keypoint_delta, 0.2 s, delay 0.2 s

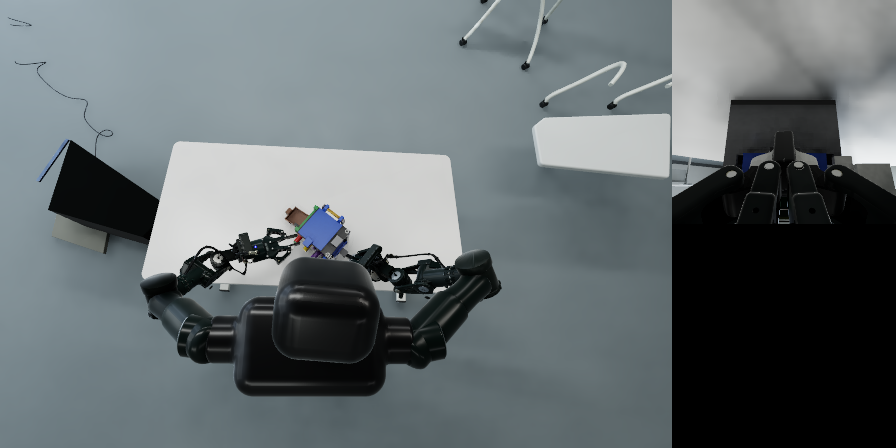R 63 1217 272, -55 71 45, -63 0 -78, 3. L -133 1164 323, 91 24 34, 35 0 -94, 29. Camera 1283, 1 95 31, 100 -1 0

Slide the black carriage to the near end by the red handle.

R493499504503500504497500497 L500500500499500504502500496
